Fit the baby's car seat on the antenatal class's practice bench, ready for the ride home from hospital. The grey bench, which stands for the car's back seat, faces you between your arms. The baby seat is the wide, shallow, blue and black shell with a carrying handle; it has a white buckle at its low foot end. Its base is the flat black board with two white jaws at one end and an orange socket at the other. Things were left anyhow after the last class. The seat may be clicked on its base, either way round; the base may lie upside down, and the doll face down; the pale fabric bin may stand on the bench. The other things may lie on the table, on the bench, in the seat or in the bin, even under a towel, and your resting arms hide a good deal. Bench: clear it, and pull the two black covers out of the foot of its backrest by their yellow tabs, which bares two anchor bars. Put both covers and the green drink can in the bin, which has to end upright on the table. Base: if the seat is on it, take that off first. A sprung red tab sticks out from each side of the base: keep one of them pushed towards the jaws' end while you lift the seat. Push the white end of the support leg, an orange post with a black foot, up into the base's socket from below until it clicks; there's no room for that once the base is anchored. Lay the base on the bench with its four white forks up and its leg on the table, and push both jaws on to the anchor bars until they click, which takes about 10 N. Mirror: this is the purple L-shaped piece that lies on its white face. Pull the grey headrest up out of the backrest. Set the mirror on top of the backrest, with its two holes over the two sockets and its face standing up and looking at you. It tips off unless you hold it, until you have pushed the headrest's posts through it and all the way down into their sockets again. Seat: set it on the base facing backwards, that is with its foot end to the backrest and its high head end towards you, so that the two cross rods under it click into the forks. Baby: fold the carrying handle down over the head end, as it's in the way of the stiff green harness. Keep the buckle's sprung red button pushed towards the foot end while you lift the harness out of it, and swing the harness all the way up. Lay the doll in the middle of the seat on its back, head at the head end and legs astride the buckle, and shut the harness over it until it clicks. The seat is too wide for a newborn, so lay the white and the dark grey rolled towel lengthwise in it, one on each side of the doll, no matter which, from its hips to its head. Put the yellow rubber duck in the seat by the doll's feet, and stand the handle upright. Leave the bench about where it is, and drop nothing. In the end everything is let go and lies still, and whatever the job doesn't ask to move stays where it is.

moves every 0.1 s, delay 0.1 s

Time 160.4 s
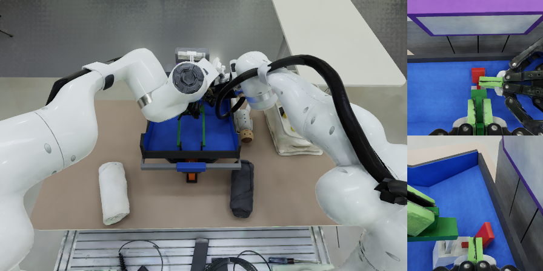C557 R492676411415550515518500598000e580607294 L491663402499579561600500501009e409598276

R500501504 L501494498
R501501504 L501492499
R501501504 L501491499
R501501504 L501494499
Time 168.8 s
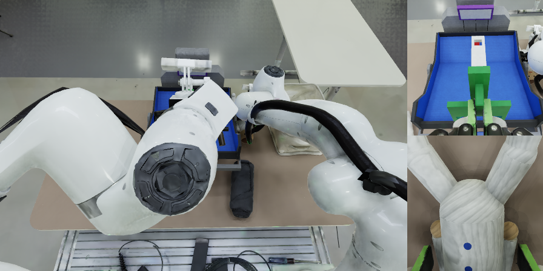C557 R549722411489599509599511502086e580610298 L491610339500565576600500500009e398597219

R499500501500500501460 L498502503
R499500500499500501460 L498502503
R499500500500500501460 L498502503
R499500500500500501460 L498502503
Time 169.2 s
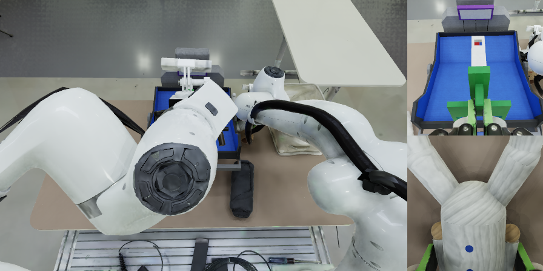C557 R549722411488599510599512502079e580610298 L491610339500565576600500500009e398597219

L498502503
L498502503
L498502503
L498502503
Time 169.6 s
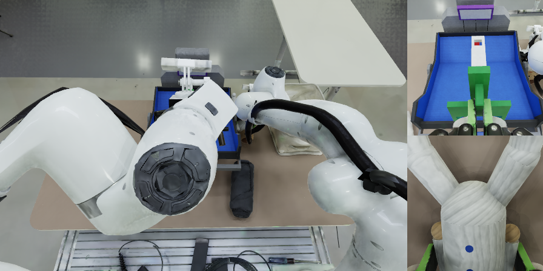C557 R548722411488599510599512502079e580610298 L491610339500565576600500500009e398597219

R500487500 L498502503
R500473500 L498502503
R501461500 L498502503
R502461500 L498502503
R502481500 L498502503
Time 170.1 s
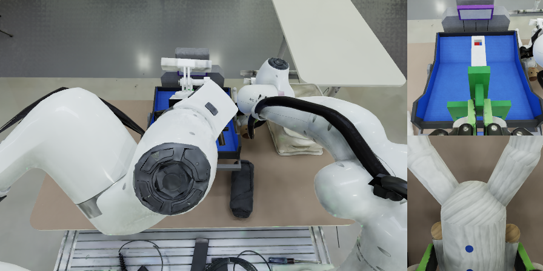C557 R548712411486599510599513503079e582608295 L491610339500565576600500500009e398597219

R501495501 L498502503
R502502501 L498502503
R502499502 L498502503
R502498501 L498502503
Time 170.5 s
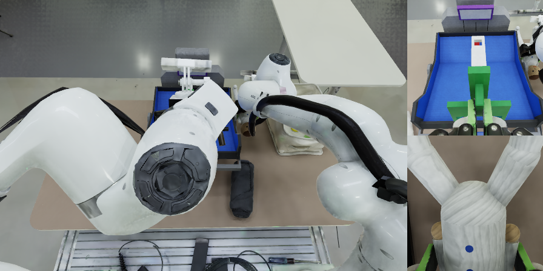C557 R548709411487599509599513502079e582607294 L491610339500565576600500500009e398597219

R502498501 L498502503
L498502503
L498502503
L499502503
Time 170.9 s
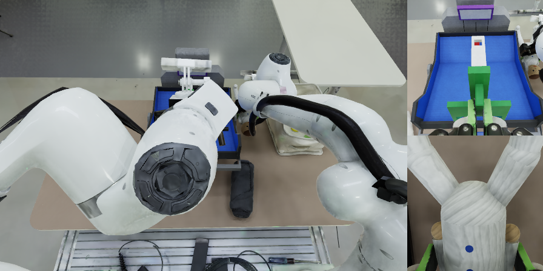C557 R548709411487599510599513502079e582607294 L491610339500565576600500500009e398597219

L499502503
L498502503
L498502503
L498502502
R501477493498500501490 L498502502
R502454486496500502490 L498502502
R501438480494500503490 L498502502
R500443480494501502490 L498502502
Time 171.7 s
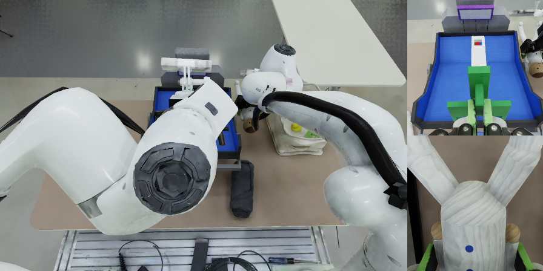C557 R549696408485599506599515502079e584604290 L491610339500565576600500500009e398597219

R493454482494501502490 L498502502
R489453481495501502490 L498502502
R483450477495500503490 L498502502
R479452476495500503490 L498502503
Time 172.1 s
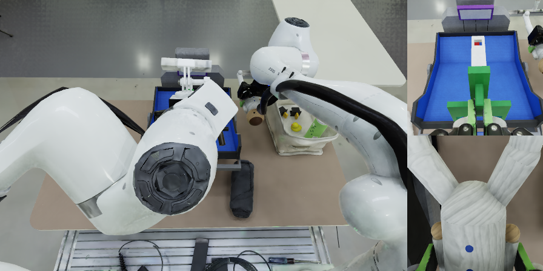C557 R546675399483599499599517499079e587601284 L491610339500565576600500500009e398597219

R475462478495501503490 L498502502
R473468480496501502490 L498502502
R473475482496500502490 L498502502
R473478483496500502490 L498502502
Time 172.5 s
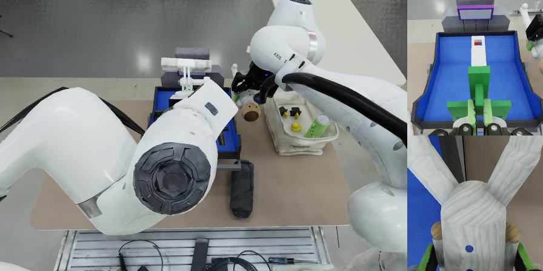C557 R537659389480598493598520497079e588599281 L491610339500565576600500500009e398597219

R473484486496501503490 L498502502
R471487487497501502490 L498502502
R468490488497500502490 L498502502
R466492488497500502490 L498502502
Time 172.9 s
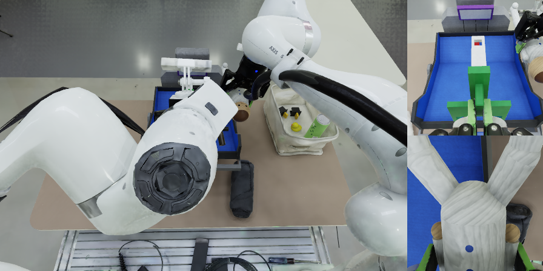C557 R526652382478597488597522495079e586599280 L491610339500565576600500500009e398597219

R466497490497500503490 L498502502
R466499491497501502490 L498502502
R464503494496501502490 L498502502
R464506496496500502490 L498502502
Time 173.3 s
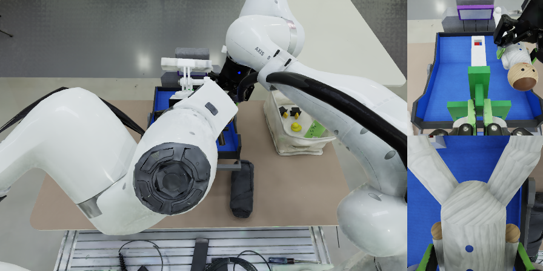C557 R513651377475596484597524493079e582601282 L491610339500565576600500500009e398597219

R466513501496500502490 L498502502
R467515502497501502490 L498502502
R469518507497501503490 L498502502
R473521511497500503490 L498502502
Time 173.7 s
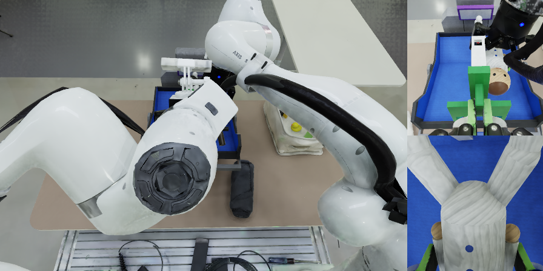C557 R499656376474594479596525492079e576605287 L491610339500565576600500500009e398597219

R480526514497500502490 L498502502
R485525514498500502490 L498502502
R490516509 L498502502
R495512505 L498502502
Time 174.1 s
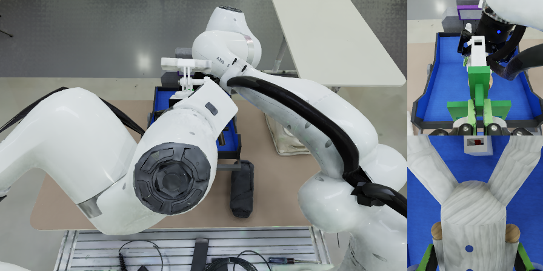C557 R492666381472593476596526490079e571610293 L491610339500565576600500500009e398597219

R498513501 L498502502
R498517501 L498502502
R498514501499500502490 L498502502
R497508500 L498502502
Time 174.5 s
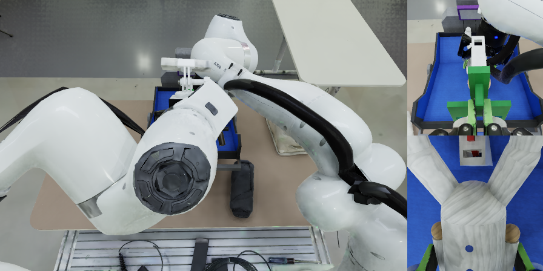C557 R491672381472593476596526490079e571611294 L491610339500565576600500500009e398597219

R498506501 L498502502
R498508501 L498502502
R498508501 L498502502
R498508501 L498502502
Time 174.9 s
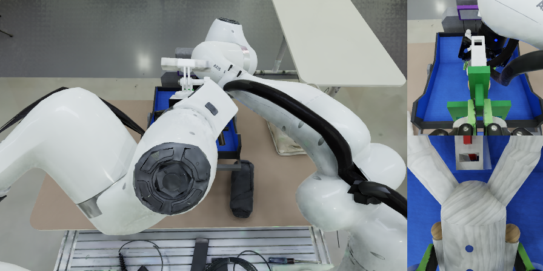C557 R491675381471593475596527490079e571611294 L491610339500565576600500500009e398597219

R498508501 L498502502
R498505500 L498502502
R498502500 L498502502
R498501500 L498502502
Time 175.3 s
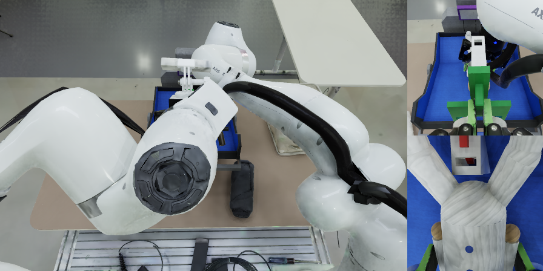C557 R491677381471593475596527490079e571611294 L491610339500565576600500500009e398597219

R498501500 L498502502
R498501500 L498502502
L498502502
L498502502
L498502502
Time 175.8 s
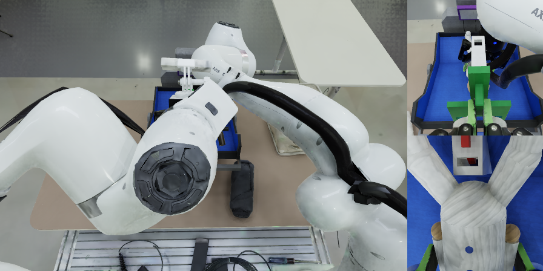C557 R491677381471592475596528490079e571611294 L491610339500565576600500500009e398597219

L498502502
L498502502
L498502502
L498502502
L498502502
R500499501500500500514 L498502502
R500499501500500500507 L498502502
R500499501500500500507 L498502502
L498502502
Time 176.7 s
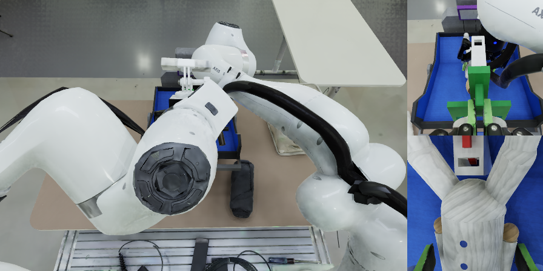C557 R491677381470592475595528490085e571611294 L491610339500565576600500500009e398597219

R507481505 L498502502
R514460510 L498502502
R523454512502500498500 L498502502
R525467510503499497500 L498502502
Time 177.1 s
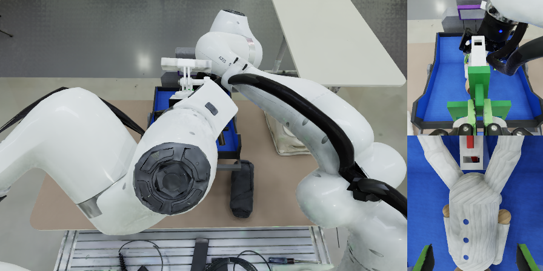C557 R494666384470592476595529490086e572611295 L491610339500565576600500500009e398597219

R526490507506498496500 L498502502
R531498505508497495500 L498502502
R536501502509497495500 L498502502
R534502500509497495500 L498502502
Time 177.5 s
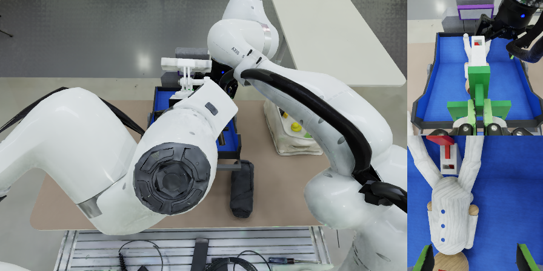C557 R506660388475596483597524496086e576608292 L491610339500565576600500500009e398597219

R533502501509497495500 L498502502
R533502500509497495500 L498502502
R533501498509497496500 L498502502
R534502498509497496500 L498502502
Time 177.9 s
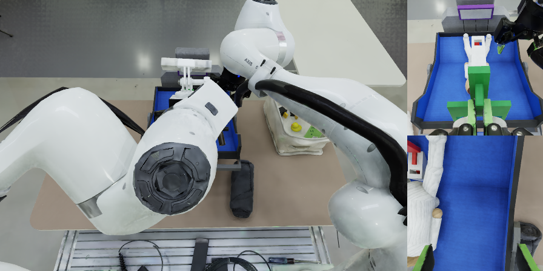C557 R520660388482598495598518503086e582601283 L491610339500565576600500500009e398597219

R535502498509497495500 L498502502
R534502498509497495500 L498502502
R533501497509497495500 L498502502
R534501496509497496500 L498502502
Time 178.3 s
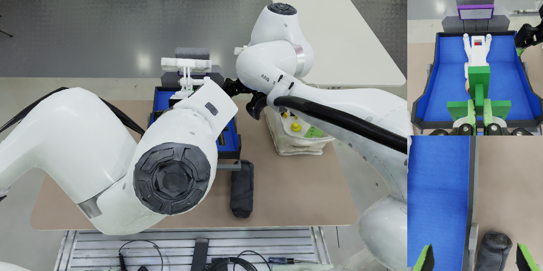C557 R533660388488599507599511509086e589597273 L491610339500565576600500500009e398597219

R531501497508497496500 L498502502
R526501497507497496500 L498502502
R521502499506498497500 L498502502
R511501499503499498500 L498502502
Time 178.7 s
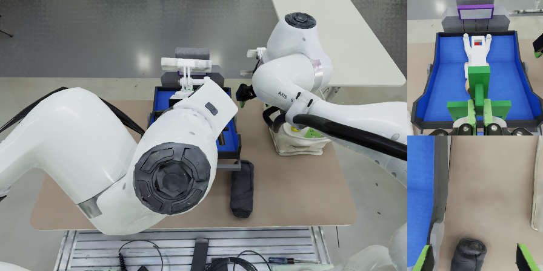C557 R545660387492598517599505514086e596594265 L491610339500565576600500500009e398597219

R511501500502499499500 L498502502
R510500501503499498500 L498502502
R512500500503499498500 L498502502
R510500498503499499500 L498502502
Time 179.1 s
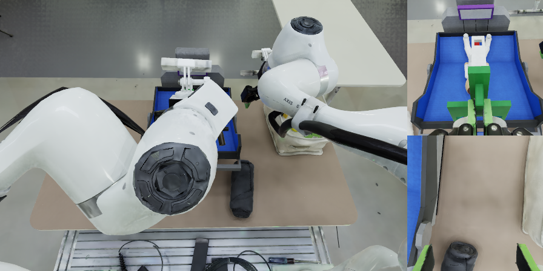C557 R549660388494598521599503516086e598594262 L491610339500565576600500500009e398597219

R508500499 L498502502
R509501500502499499500 L498502502
R509501500502499498500 L498502502
R507500500 L498502502
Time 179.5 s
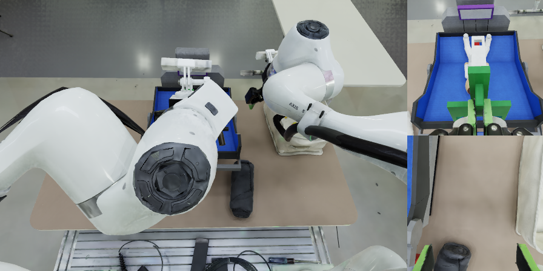C557 R552660387495597523598501517086e600593260 L491610339500565576600500500009e398597219

R505500500 L498502502
R503500500 L498502502
L498502502
L498502502
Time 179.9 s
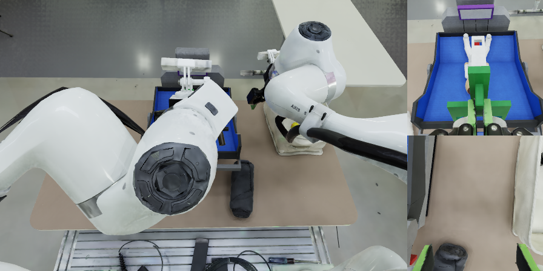C557 R554660387495597524598500517086e601593259 L491610339500565576600500500009e398597220

L498502502
L498502502
L498502502
L498502502
L498502502
L498502502
L498502502
L498502502
L498502502
R507507490499501503500 L499501517
R515514480497501505500 L499500531498500501492
R519518473497501507500 L500501543496500501491
R516517474497502507500 L500503541495500500491
R510519474496502507500 L499506535496499501491
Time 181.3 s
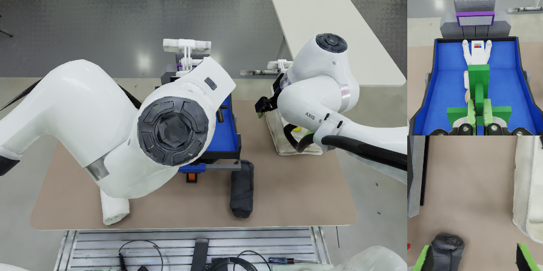C557 R560665380490597521599507515086e606593253 L491610351500568574600499500009e401595228

R509520474496502507500 L499508533497499501491
R507520474497502506500 L499510535496499501491
R505520473497503506500 L500512536496500501491
R500521473496503506500 L500515534496500501491
